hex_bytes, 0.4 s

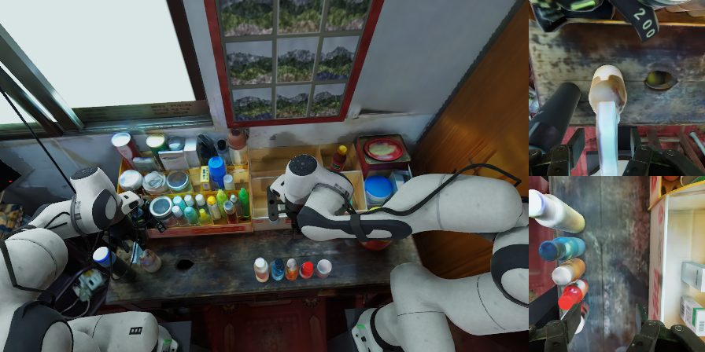R 89 946 419, 1 100 0, -7 0 100, 62. L -461 987 357, 10 96 -24, 99 -7 11, 52. Camera 1179, -1 83 55, 100 2 0

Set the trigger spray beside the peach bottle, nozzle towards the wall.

7FB8008008057FA7FB4BB7FC7FF81F80080080068C
